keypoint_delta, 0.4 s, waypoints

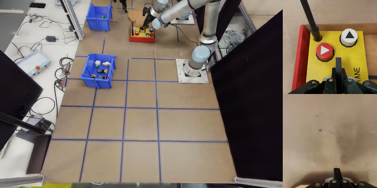R -133 985 1517, 21 98 -1, 4 0 100, 0. L 42 927 1183, -50 86 2, 5 1 100, 10. Camera 1020, 3 89 46, 100 -3 0

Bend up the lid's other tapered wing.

R513515499500500500500500500 L500500500500500490501500510
